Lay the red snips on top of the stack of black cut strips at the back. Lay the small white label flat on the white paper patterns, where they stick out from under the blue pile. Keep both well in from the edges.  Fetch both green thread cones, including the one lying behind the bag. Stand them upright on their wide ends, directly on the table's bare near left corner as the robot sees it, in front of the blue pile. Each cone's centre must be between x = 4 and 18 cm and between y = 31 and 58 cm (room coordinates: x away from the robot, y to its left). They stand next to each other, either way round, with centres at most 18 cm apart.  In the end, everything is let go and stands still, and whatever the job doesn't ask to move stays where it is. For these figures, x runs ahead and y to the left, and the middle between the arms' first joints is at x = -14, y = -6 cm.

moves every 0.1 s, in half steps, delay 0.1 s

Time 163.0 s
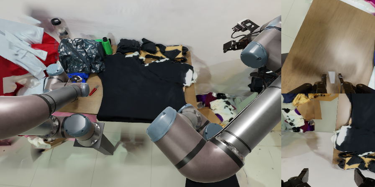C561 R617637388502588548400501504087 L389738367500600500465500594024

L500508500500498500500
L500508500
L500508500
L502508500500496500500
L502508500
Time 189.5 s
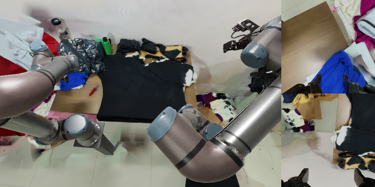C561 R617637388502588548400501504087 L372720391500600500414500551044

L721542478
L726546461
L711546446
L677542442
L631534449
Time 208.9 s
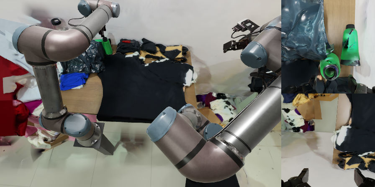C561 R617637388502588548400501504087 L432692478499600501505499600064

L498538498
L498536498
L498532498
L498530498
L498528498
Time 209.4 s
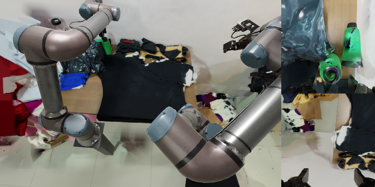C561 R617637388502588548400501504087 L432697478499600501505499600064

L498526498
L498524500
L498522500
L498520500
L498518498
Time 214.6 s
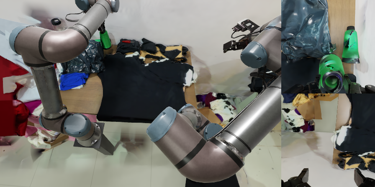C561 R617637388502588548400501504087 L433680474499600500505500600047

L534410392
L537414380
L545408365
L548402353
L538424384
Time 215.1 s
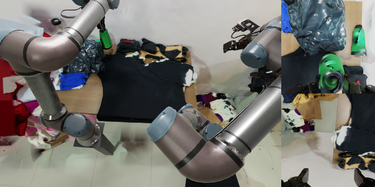C561 R617637388502588548400501504087 L439665457499600500505500600047

L537424380
L539422376
L530438400
L522454429
L512474457
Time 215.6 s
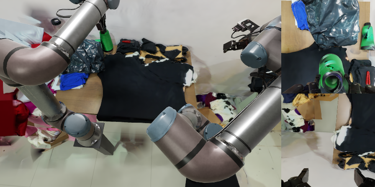C561 R617637388502588548400501504087 L445653440499600500505500600047

L507488478
L503494488
L502498494
hold
hold
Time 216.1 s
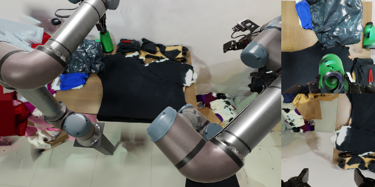C561 R617637388502588548400501504087 L446651436499600500505500600047

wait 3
L488504499
L457514486
L410528467
L359546442
L311568408
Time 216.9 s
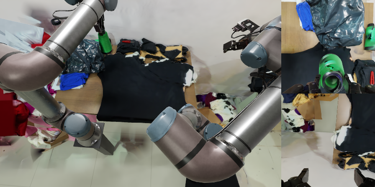C561 R617637388502588548400501504087 L442652434499600500505500600047

L275592374
L318578392
L306594363
L304610335
L346590362
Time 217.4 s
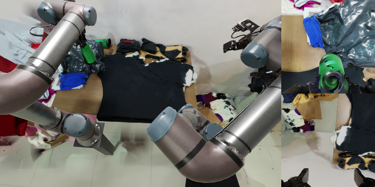C561 R617637388502588548400501504087 L413664418500600500505500600047

L340608333
L347622310
L381600344
L386612326
L400618321
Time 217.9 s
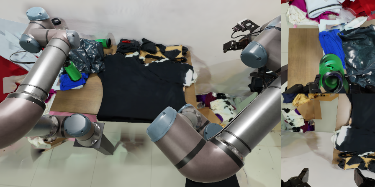C561 R617637388502588548400501504087 L389680393500600500505500600047

L412620317
L428612332
L448590367
L469560412
L483536449
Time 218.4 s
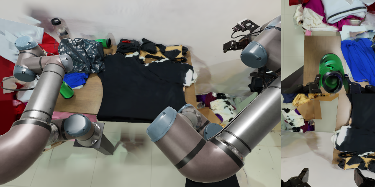C561 R617637388502588548400501504087 L377696368500600500505500600047

L491518474
L495508488
L498504494
hold
hold
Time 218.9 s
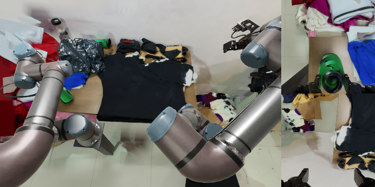C561 R617637388502588548400501504087 L375700363500600500505500600047

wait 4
L500502502
L500506502
L500510502
L500512502
L500514500
L500514498
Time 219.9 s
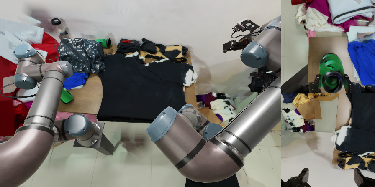C561 R617637388502588548400501504087 L375700363500600500505500600047

L500512498
L500512498
L500512498
L500510498
L500510498
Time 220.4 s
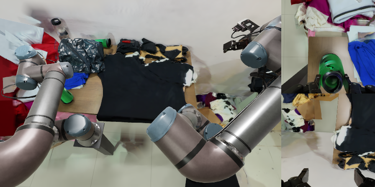C561 R617637388502588548400501504087 L375702363500600500505500600047

L500510500
L500510500
L500510500
L500510498
L500510498
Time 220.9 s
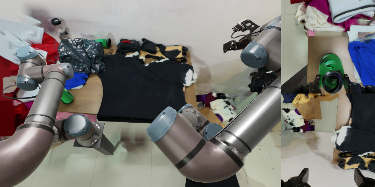C561 R617637388502588548400501504087 L375703364500600500505500600047

L500510498
L500508498
L500506498
L500506498
L500504498
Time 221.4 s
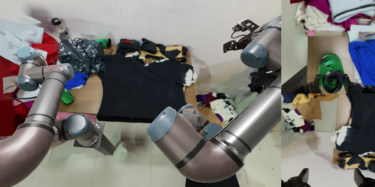C561 R617637388502588548400501504087 L375704363500600500505500600047

hold
hold
hold
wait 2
L500500500500500500523
L500500500500500500523
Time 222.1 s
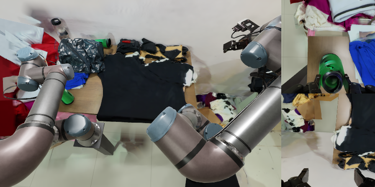C561 R617637388502588548400501504087 L375705363500600500505500600047

L500500500500500500523
L500500500500500500523
L500500500500500500519
hold
hold
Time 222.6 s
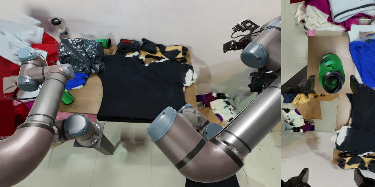C561 R617637388502588548400501504087 L375705363500600500505500600070

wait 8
L500458504
L500418508
L508394538
L516382567
L523388597
L527394619
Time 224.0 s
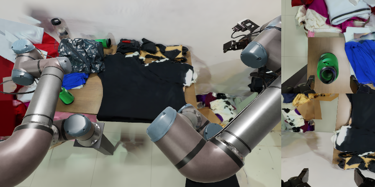C561 R617637388502588548400501504087 L376694367500600500505500600070

L529402631
L532404638
L532408640
L534408642
L534408642
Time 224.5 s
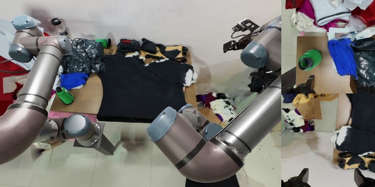C561 R617637388502588548400501504087 L380679386500600500505500600070

L534410642
L534410642
L534410642
L526430609
L518452575
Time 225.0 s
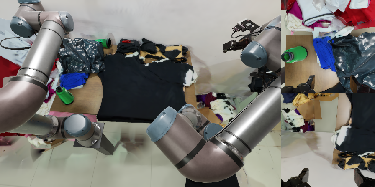C561 R617637388502588548400501504087 L385666407500600500505500600070

L510472543
L505486522
L505494510
L502498504
hold
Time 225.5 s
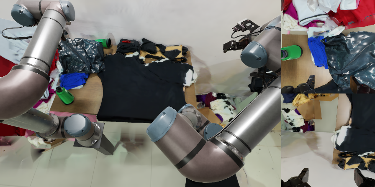C561 R617637388502588548400501504087 L386661415500600500505500600070

hold
hold
hold
hold
hold
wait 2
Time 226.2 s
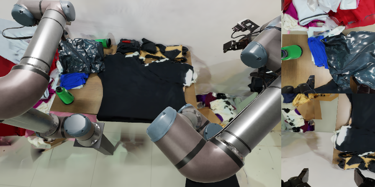C561 R617637388502588548400501504087 L387661415500600500505500600070

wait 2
L503502516502500498500
L511512559508500494500
L525528623515500485500
L541550694525502477500
L552574755532504468500
L544564716527504474500
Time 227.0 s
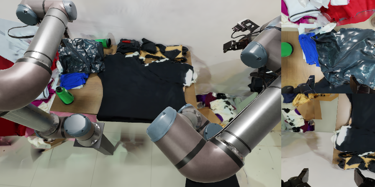C561 R617637388502588548400501504087 L389664427505600505505494600070

L550582744532506470500
L553598761536508468500
L542582710531508474500
L547598726534510472500
L545608722534510472500
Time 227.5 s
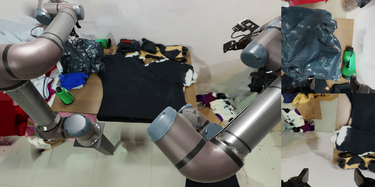C561 R617637388502588548400501504087 L396676463520595522506477597070

L546616716536512472500
L541612692533512474500
L532592646527510478500
L521562597517506485500
L513538555512504491500
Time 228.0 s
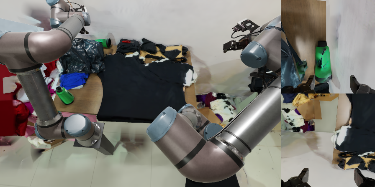C561 R617637388502588548400501504087 L402692493534587536507460591070

L508520530506502496500
L505512514
L502506508
L502504504
hold
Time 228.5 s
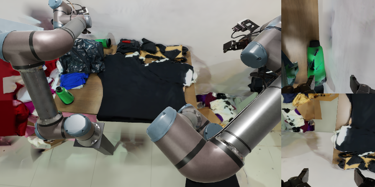C561 R617637388502588548400501504087 L403695498537585539507456590070

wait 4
L500512502500498502500
L500522504
L498534508500496506500
L498544508500494508500
L499548510500494508500
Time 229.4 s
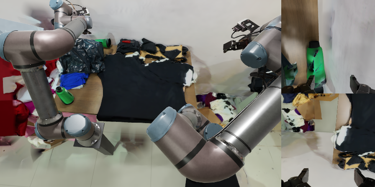C561 R617637388502588548400501504087 L403697499536585539507456589070

L499550510500494508500
L499548510500494508500
L500548508500496506500
L500548506500496506500
L500550504
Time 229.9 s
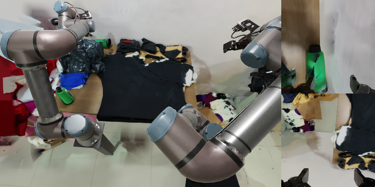C561 R617637388502588548400501504087 L403704500531586540506456589070

L500550502
L500552502
L500552502498498504500
L500548502
L500548502
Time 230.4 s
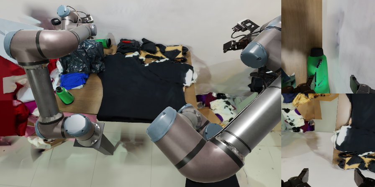C561 R617637388502588548400501504087 L403711501529586541506456590070

L500548500
L500550500
L500552498
L500552498
L500550498
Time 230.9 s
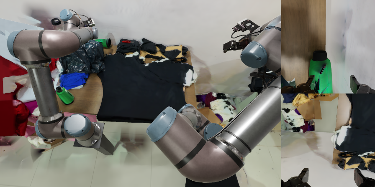C561 R617637388502588548400501504087 L403718501528587541506456590070

L500548500
L500538500
L500534500
L500532498
L500530498
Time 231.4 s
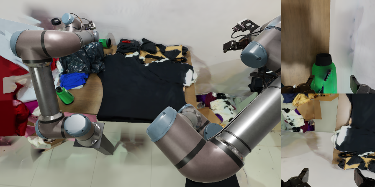C561 R617637388502588548400501504087 L403725501528587541506456590070

L500530498
L500528498
L500526500
L500524500
L500522500
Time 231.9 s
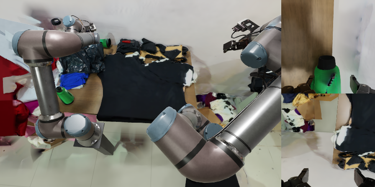C561 R617637388502588548400501504087 L403729501528587540506456590070

L500520498
L500518498
L500516498
L500514498
L500514498
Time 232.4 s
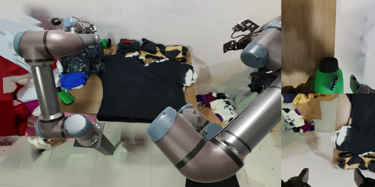C561 R617637388502588548400501504087 L403731501528587540506456590070

L500512500
L500512500
L500512500
L500510500
L500510500
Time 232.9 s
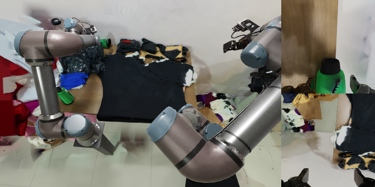C561 R617637388502588548400501504087 L403733501528587540506456590070

L500510498
L500510498
L500510498
L500510498
L500510498
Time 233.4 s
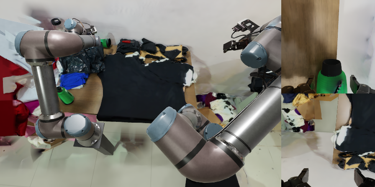C561 R617637388502588548400501504087 L403734501528587540506456590070

L500510500
L500508500
L500506500
hold
hold
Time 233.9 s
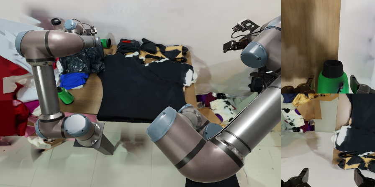C561 R617637388502588548400501504087 L403735501528587540506456590070

hold
hold
L500500498500500500460
L500500498500500500460
L500500498500500500460
hold
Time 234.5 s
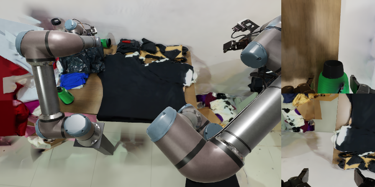C561 R617637388502588548400501504087 L403735501528587541506456590064

L500502498500500500460
L500502498500500500460
L500502498500500500460
hold
hold
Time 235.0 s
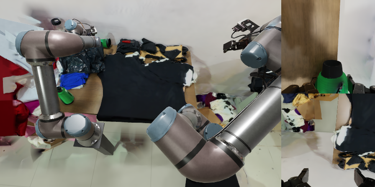C561 R617637388502588548400501504087 L403735502528587541506456589058

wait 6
L500474498500506500490
L500448498502510500490
L500414498504514500490
L500384500506514500490
L498354500504510500490
L498334500504506500490
L498318500
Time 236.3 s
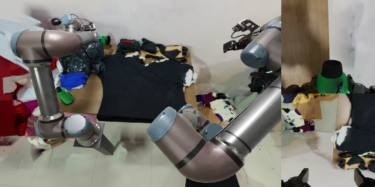C561 R617637388502588548400501504087 L403723501530586540511455588058

L498354500
L498350498
L503356476494494508490
L505350454489488519490
L510364425484480529490
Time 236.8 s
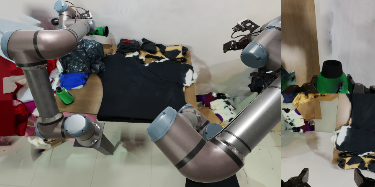C561 R617637388502588548400501504087 L403701500530587540511455588058

L517380405478476539490
L518396389477472545490
L517408379475470547490
L517412375473468550490
L517414373473468550490
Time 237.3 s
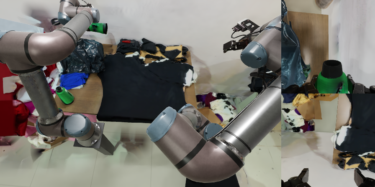C561 R617637388502588548400501504087 L406684487507594532508467594058

L517416373473466552490
L519416373473468552490
L519416373473468552490
L519414375473468552490
L519412375473468552490
